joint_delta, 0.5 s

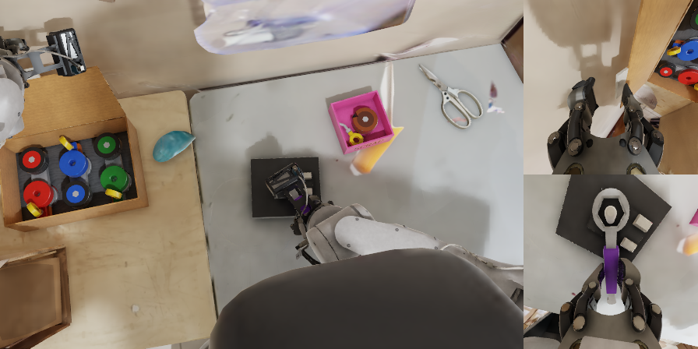R joints -60 -57 26 -104 -56 38 64, 335 -82 43, 34 12 -93, 40 -92 3, 23. L joints -30 -45 45 -79 46 -23 -32, 617 383 312, 60 17 -78, -79 -4 -61, 42. Camera 183 36 1088, 23 -4 -97, -16 -99 0

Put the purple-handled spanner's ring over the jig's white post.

R481487512524494486485477 L500500500500500500500501
